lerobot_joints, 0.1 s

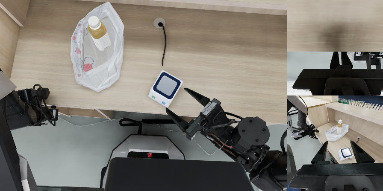R joints 50 96 -10 -81 -2 -13, 269 -64 302, 65 73 -23, 75 -67 0, 68. L joints 19 142 -33 -47 -10 20, 286 421 -53, 24 -1 -97, -5 -100 0, 6. Camera 156 26 837, 23 1 -97, 2 -100 0
{"right_j1.pos": 50.0, "right_j2.pos": 95.5, "right_j3.pos": -10.4, "right_j4.pos": -81.4, "right_j5.pos": -2.4, "right_j6.pos": -13.1, "right_grip.pos": 64, "left_j1.pos": 19.2, "left_j2.pos": 141.8, "left_j3.pos": -32.6, "left_j4.pos": -46.8, "left_j5.pos": -9.7, "left_j6.pos": 19.6, "left_grip.pos": 5}

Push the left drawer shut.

{"right_j1.pos": 50.0, "right_j2.pos": 95.5, "right_j3.pos": -10.4, "right_j4.pos": -81.4, "right_j5.pos": -2.4, "right_j6.pos": -13.1, "right_grip.pos": 64, "left_j1.pos": 21.2, "left_j2.pos": 137.2, "left_j3.pos": -24.7, "left_j4.pos": -52.8, "left_j5.pos": -11.4, "left_j6.pos": 21.5, "left_grip.pos": 43}
